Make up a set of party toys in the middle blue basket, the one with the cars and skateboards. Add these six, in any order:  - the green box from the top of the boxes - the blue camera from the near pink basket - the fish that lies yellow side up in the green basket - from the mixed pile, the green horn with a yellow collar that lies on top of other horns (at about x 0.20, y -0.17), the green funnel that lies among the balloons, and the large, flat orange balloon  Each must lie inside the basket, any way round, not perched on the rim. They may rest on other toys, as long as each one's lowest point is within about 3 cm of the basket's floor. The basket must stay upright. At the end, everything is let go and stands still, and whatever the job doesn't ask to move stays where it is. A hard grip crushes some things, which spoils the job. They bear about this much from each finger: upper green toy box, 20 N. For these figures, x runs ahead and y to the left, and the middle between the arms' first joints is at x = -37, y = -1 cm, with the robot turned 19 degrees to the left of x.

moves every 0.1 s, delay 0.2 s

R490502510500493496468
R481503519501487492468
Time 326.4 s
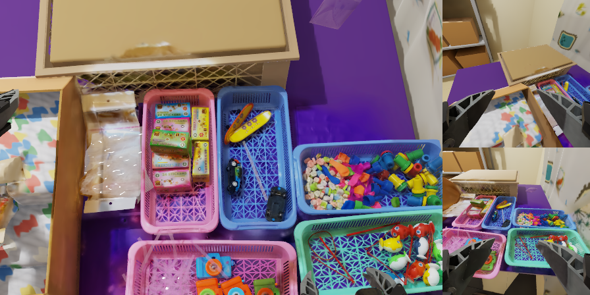C566 R538698287490560580599502511080e555628167 L416666347525558577596498471079e426659230

R468503533502480489481
R460505541501474486500
R457504548503472484500
R457504549503471484500
R456505548502471484500
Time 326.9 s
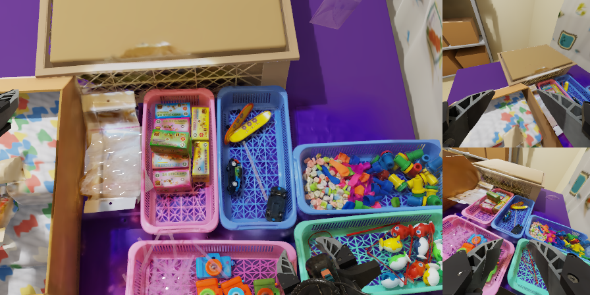C566 R519702304473564572583478551048e565641189 L416666347525558577596498471079e426659230

R458504550503471483500
R456506552496477482500
R455508554489482481500
R449503558489483482500
R452504560489484480500
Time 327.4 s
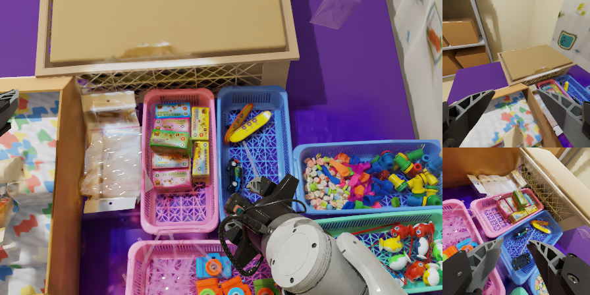C566 R496709325468581549544467584048e564649232 L416666347525558577596498471079e426659230

R456505555489485481500
R460504552490486482500
R472502539493490487500e443470553
R481499527496494491500e454477530
R492502511497498496500
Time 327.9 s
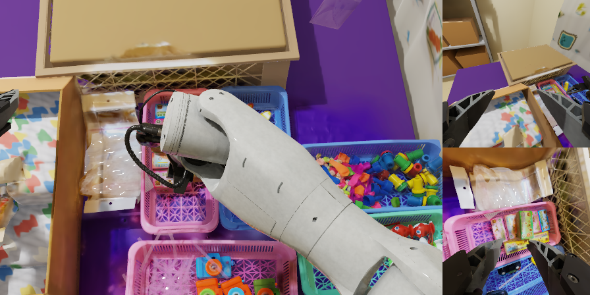C566 R478713345484595528515475596048e545642269 L416666347525558577596498471079e426659230

R497499505
hold
hold
hold
R498511502499500499500
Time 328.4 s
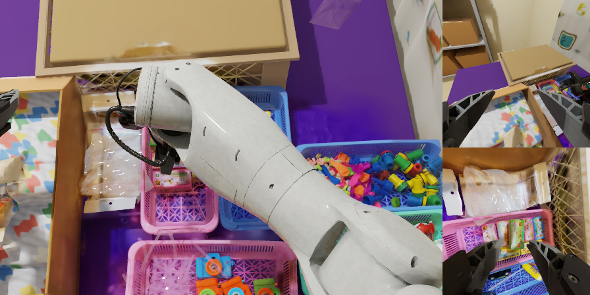C566 R475714348487596525512477596048e533637275 L416666347525558577596498471079e426659230

R496521504498500498500
R496521504
R497517504
R498515504
R498514503
R499507502499501500495
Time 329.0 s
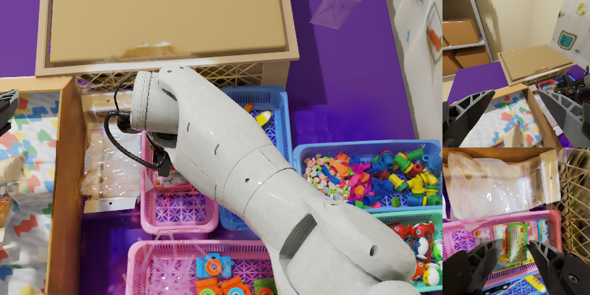C566 R474723350489597523512478597048e526636276 L416666347525558577596498471079e426659230

R500502500499501500495
R499499501500500501494
R499500500500500501494
R500500500500500500494
R500500500500500500494
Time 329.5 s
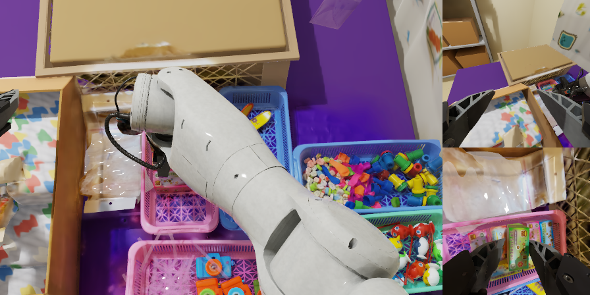C566 R474725350489597523512478597040e523634276 L416666347525558577596498471079e426659230

R500500500500500500494
R500500500500500500494
R500500500500500500494
R500500500500500500494
R500500500500500500494
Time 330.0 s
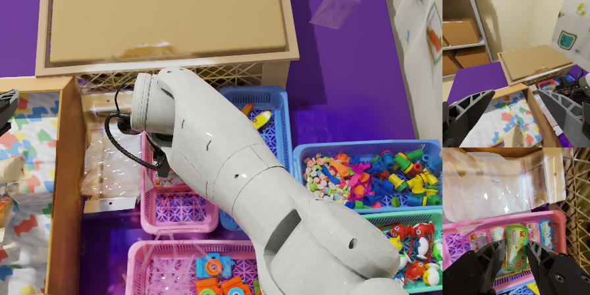C566 R474725350489597523512478597030e523634276 L416666347525558577596498471079e426659230

R500500500500500500494
R500500500500500500495
R503488498500500500495
R506476496500500500507
R518476498500498500500
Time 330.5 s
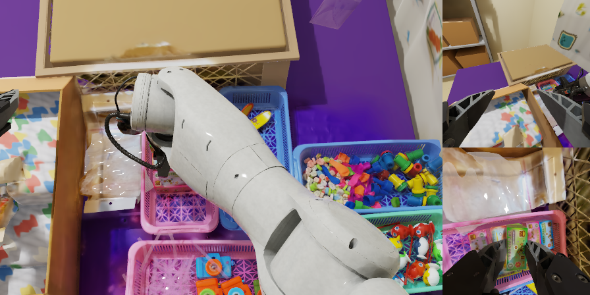C566 R474723350489597522513479597028e526635276 L416666347525558577596498471079e426659230

R528481498499496500500
R547491500497495500500
R557497503497494500500
R564500504497495499500
R561499503496495500500
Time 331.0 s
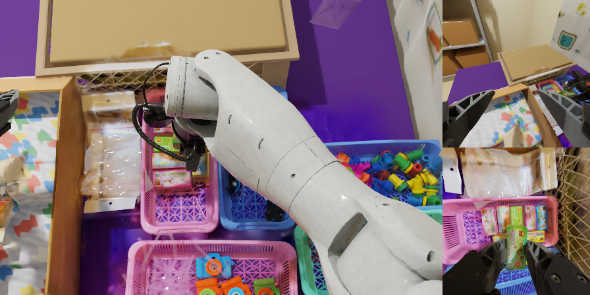C566 R494716349486598516504484599027e544635276 L416666347525558577596498471079e426659230

R548502503497496500500
R537505504498497500500
R521518501
R514528502
R503529498
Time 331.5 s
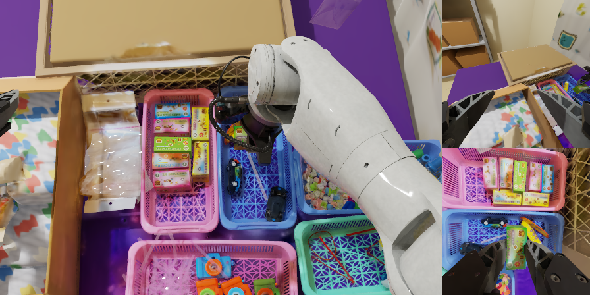C566 R513721351485598512498488599027e553634276 L416666347525558577596498471079e426659230

R500525497
R499519499
R500516498
R500509499499500499517
R500504499499500499517
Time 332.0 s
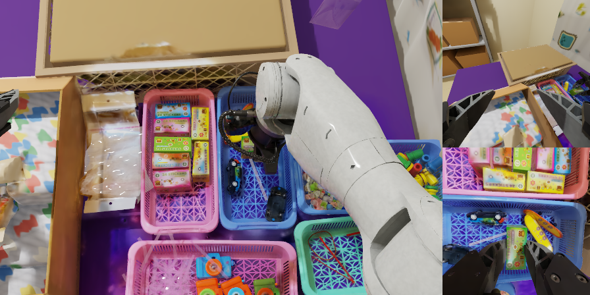C566 R514731351485598511498488599027e548635276 L416666347525558577596498471079e426659230

R499500501500500500510
hold
hold
hold
R502486500
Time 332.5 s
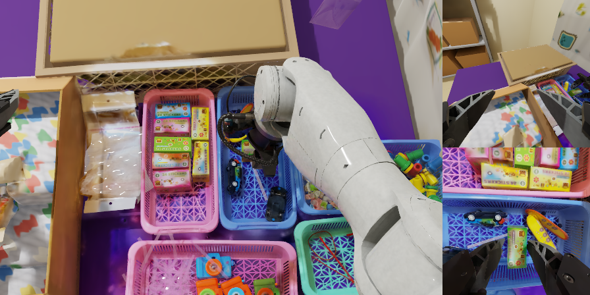C566 R513732350486598510498489599043e549635276 L416666347525558577596498471079e426659230

R503472499
R500467491501499500495
R496468483500499501495
R489482466498499501500
R484493455498500501500
R479503442496499501500
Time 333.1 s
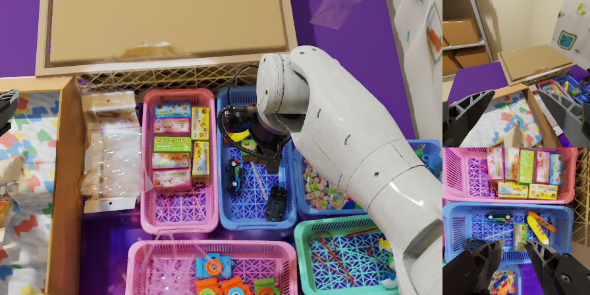C566 R513718344486598510499490600039e559636271 L416666347525558577596498471079e426659230

R478505437496499501500
R477505436496499502500
R477505436496499502500
R480505442496499501500
R481505446496499501500
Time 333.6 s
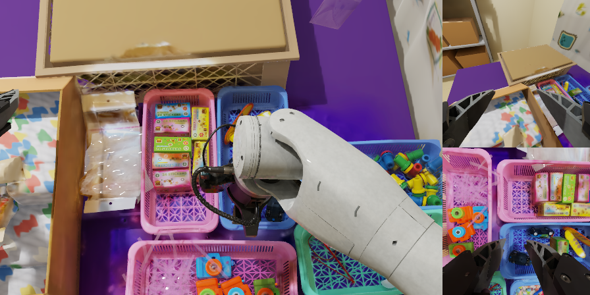C566 R502719314484599504500496600039e568641260 L416666347525558577596498471079e426659230

R487503462
R491502473498500501500e499509483
R496501487e498507489
R496501493
R498499499
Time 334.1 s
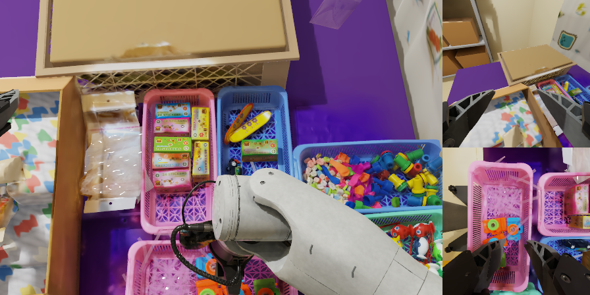C566 R497720297483599500500500600039e569645252 L416666347525558577596498471079e426659230

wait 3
R495511499500496500500
R491523499500492500500
R493526498500494499500
R496521498
R497518498
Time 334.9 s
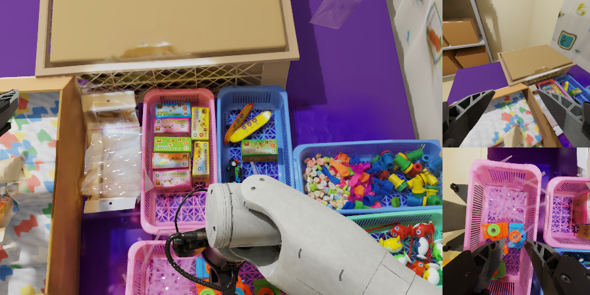C566 R494726297482598499492499600039e566647251 L416666347525558577596498471079e426659230

R498517498
R500511498499500500480e493506493
R501505498499500500480e495505493
R500502499499500500489
R500502499500500500492
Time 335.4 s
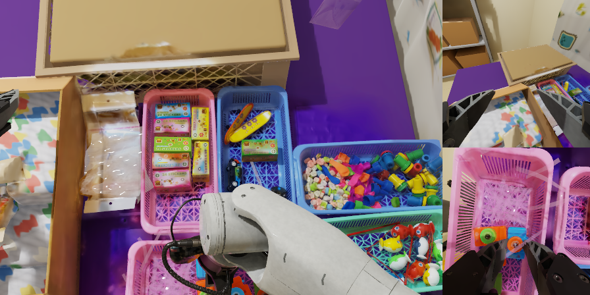C566 R493732297483598499492500600028e563649250 L416666347525558577596498471079e426659230

R500501499500500500492
R501501498500500500492
R501501498
R501501499
R501501499
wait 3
R502487499
R503474499
R504463509
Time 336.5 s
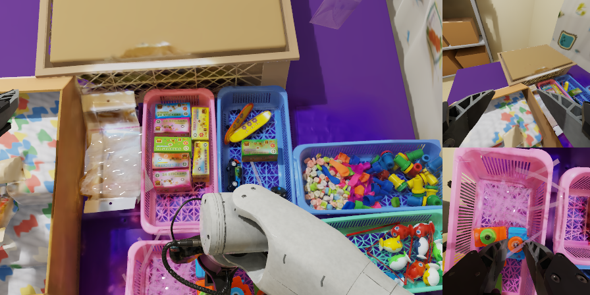C566 R494731295483598497492501600027e563649250 L416666347525558577596498471079e426659230

R506459515
R514470530
R519482543
R527491555
R530495561501502499490
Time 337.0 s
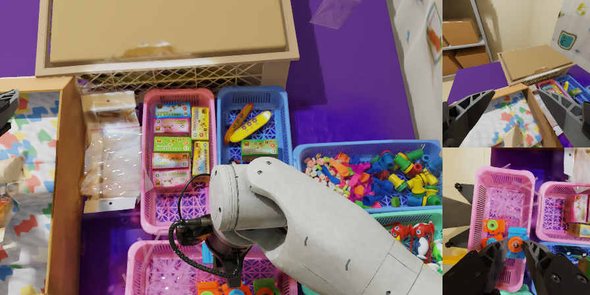C566 R498717304482598497491501600027e567644256 L416666347525558577596498471079e426659230

R530496562
R528495560
R522498548501502500490e491483526
R516501538e491485522
R510514524
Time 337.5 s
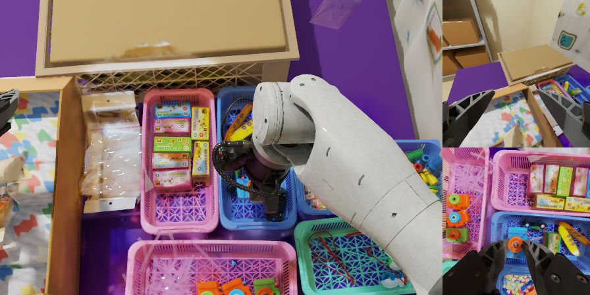C566 R512717331482598498493501600027e563639266 L416666347525558577596498471079e426659230

R504524514
R500527504
R499524501
R498518501
R499514501
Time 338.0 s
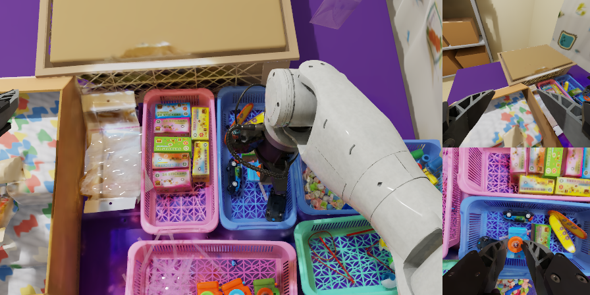C566 R515728337483599499493500600027e557637271 L416666347525558577596498471079e426659230

R499507501501500500514
R499502501500500500509
R498499502500500501505
R498498503
R498497503
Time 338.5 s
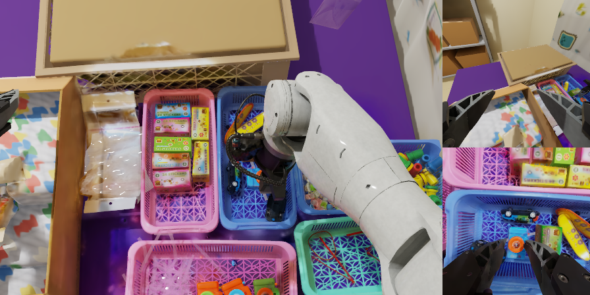C566 R515733337483599498493501600037e554638272 L416666347525558577596498471079e426659230

R499498503
R499498503
R499498502
hold
hold
hold
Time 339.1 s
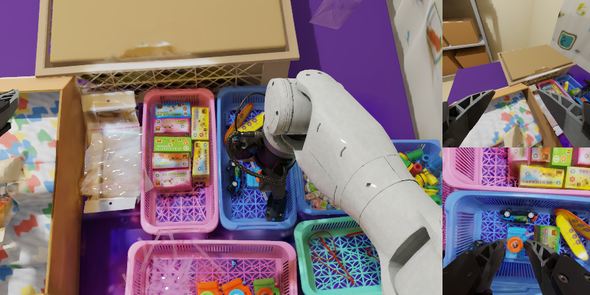C566 R515731337482598498494501600037e557637271 L416666347525558577596498471079e426659230

R501485500
R503469500
R516464503501503499490
R526466503501507499490
R545481503501515498494
R559494503501521497500
R569503500500524496500
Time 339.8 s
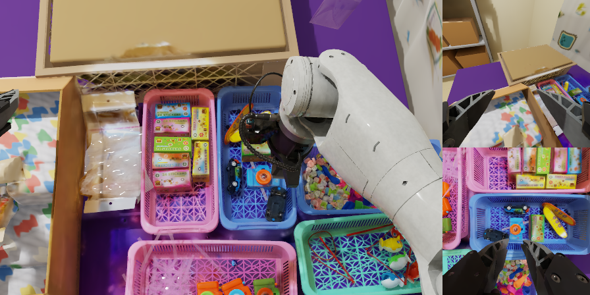C566 R528717339484599502510499600027e567635268 L416666347525558577596498471079e426659230

R570503500500524497500
R571503500499524497500
R573504500499525496500
R567503500500523497500
R562503499500521497500
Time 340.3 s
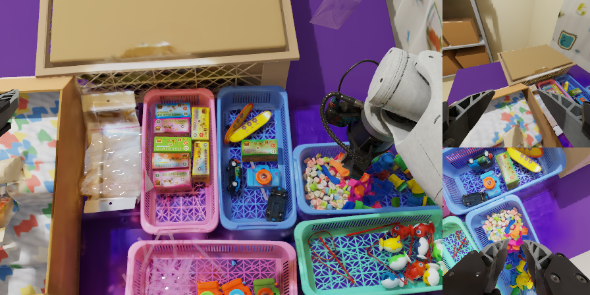C566 R559717341491599507547498588027e576633263 L416666347525558577596498471079e426659230

R546503499499516498500
R531502499499511499500
R515500500500505499500
R505500500
hold
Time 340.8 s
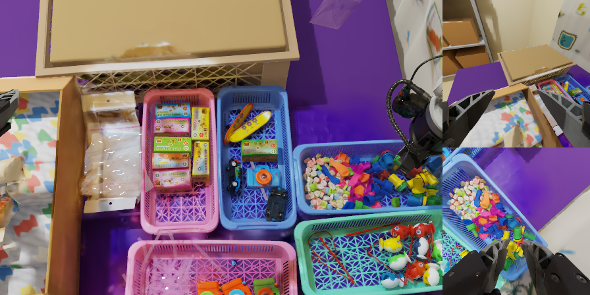C566 R579718342496600509567496574027e579632262 L416666347525558577596498471079e426659230

hold
R502501499
R502501499
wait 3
R498512502500498500500
R496524504500496500500
R494525503
R496519502
R498516502
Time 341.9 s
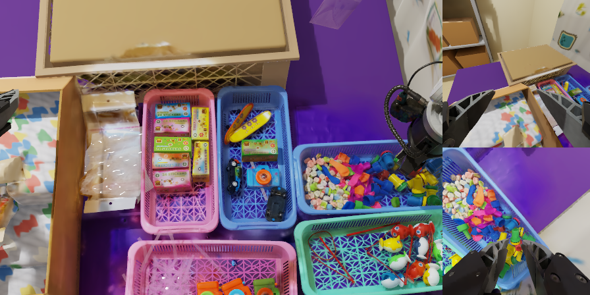C566 R579726343496600509564496577027e574632265 L416666347525558577596498471079e426659230

R498515501
R499508501500500500482
R499502501500500500482
R498501500500500500491
R498500500500500500494
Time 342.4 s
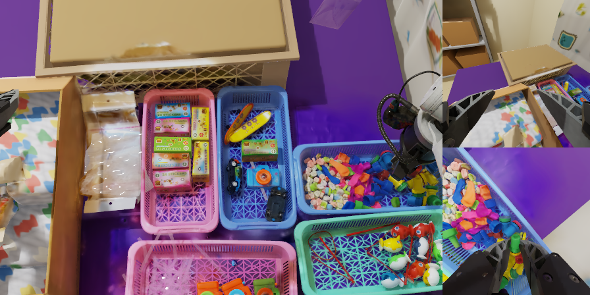C566 R579731343496600509564496577016e570633268 L416666347525558577596498471079e426659230

R498500500500500500494
R499501500500500501494
hold
hold
R499485499
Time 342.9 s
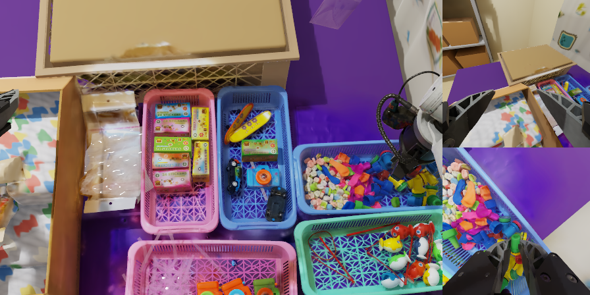C566 R578731343496600509564496577016e571633267 L416666347525558577596498471079e426659230

R499470498
R491466499501496500490
R481469496500493500490
R461482492499486500490
R448493491500481500490
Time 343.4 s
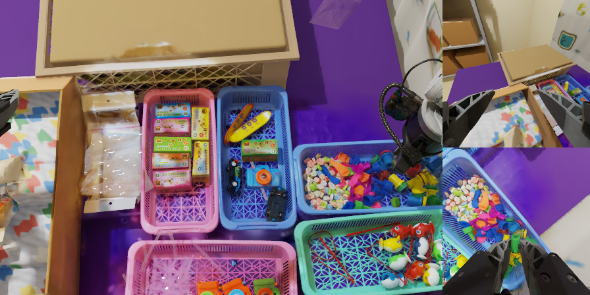C566 R574719342495600508561497579016e576632263 L416666347525558577596498471079e426659230

R436501488499479500490
R433501487499478500490
R431500487499478501490
R433500488499478501490
R433499490499478501490
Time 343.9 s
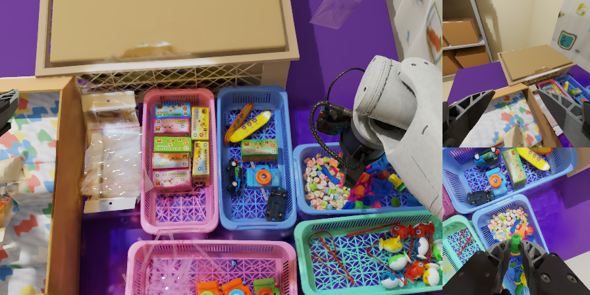C566 R544717335493600504530498595016e574634263 L416666347525558577596498471079e426659230

R433498490499479501490
R447501492499482501490
R459504495500485501490
R478515498500492500490
R487524499500497500490e486503506
